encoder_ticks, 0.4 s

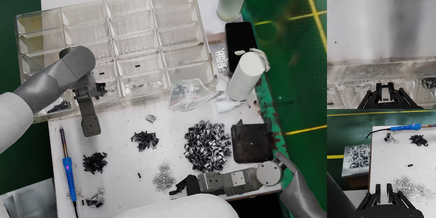R joints -22 33 -21 -97 1 -14 58, 179 -25 33, 0 93 -37, 100 0 0, 12. L joints -86 21 122 -66 21 -35 -46, 491 142 34, 6 -1 -100, -2 100 -1, 13. Camera 105 17 1117, 28 -5 -96, -19 -98 0
1801,2420,1808,940,2057,1884,2703,12,1071,2291,3439,1292,2289,1650,1527,13

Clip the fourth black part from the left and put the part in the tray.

1802,2420,1808,940,2057,1884,2703,14,1082,2283,3442,1310,2291,1642,1531,28
